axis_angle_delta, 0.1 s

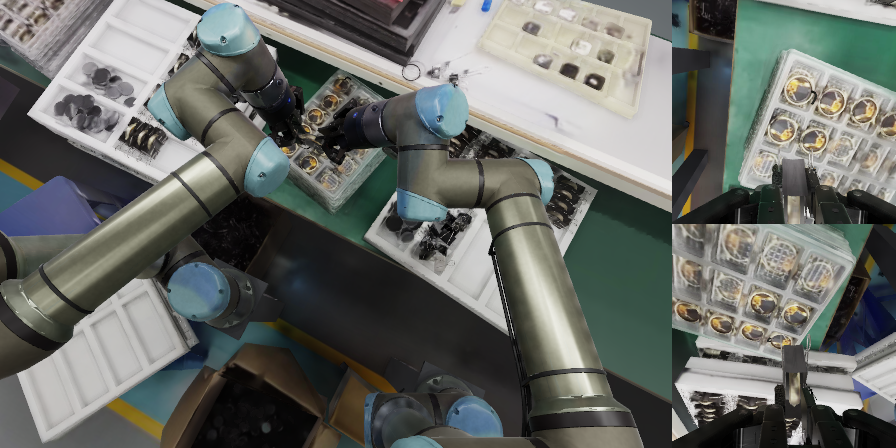R 393 201 298, 0 65 -76, -99 -10 -9, 16. L 386 260 270, 11 -20 -97, 99 11 9, 21. Camera 67 17 1000, 23 11 -97, 43 -90 0

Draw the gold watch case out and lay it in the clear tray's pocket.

right position: -0.3 0.4 -0.1; rotation: 0.72 0.27 0.64 0.7; gripper: 1.6
left position: 0.0 0.0 0.0; gripper: 0.0
